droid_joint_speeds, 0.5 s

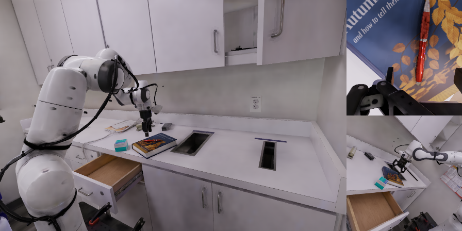R joints -15 27 32 -100 -16 122 -92, 635 141 98, 0 0 -100, -92 -39 0, 80. Camera -167 -535 492, 83 49 -27, 48 -87 -10

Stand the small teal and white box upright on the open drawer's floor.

[0.13, -0.03, 0.05, -0.09, -0.01, 0.06, 0.08, 0.00]
